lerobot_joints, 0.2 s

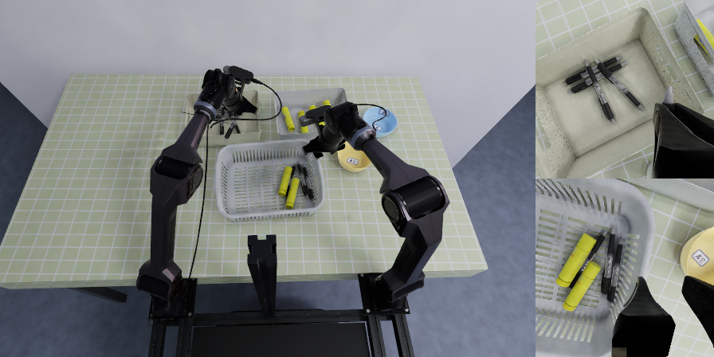R joints 22 106 -86 -1 66 4, 370 -140 135, 19 -1 -98, 33 -94 7, 39. L joints -20 126 -128 1 66 5, 530 118 150, 43 -10 -90, -40 -91 -9, 10. Camera -138 14 894, 48 2 -87, 0 -100 -2
{"right_j1.pos": 21.9, "right_j2.pos": 105.9, "right_j3.pos": -86.1, "right_j4.pos": -1.4, "right_j5.pos": 65.6, "right_j6.pos": 3.7, "right_grip.pos": 40, "left_j1.pos": -20.3, "left_j2.pos": 126.3, "left_j3.pos": -128.0, "left_j4.pos": 0.7, "left_j5.pos": 66.1, "left_j6.pos": 5.1, "left_grip.pos": 10}

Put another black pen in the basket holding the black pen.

{"right_j1.pos": 28.2, "right_j2.pos": 104.5, "right_j3.pos": -83.9, "right_j4.pos": -3.3, "right_j5.pos": 67.0, "right_j6.pos": 19.6, "right_grip.pos": 41, "left_j1.pos": -16.0, "left_j2.pos": 129.5, "left_j3.pos": -131.6, "left_j4.pos": -0.9, "left_j5.pos": 63.9, "left_j6.pos": 11.4, "left_grip.pos": 0}
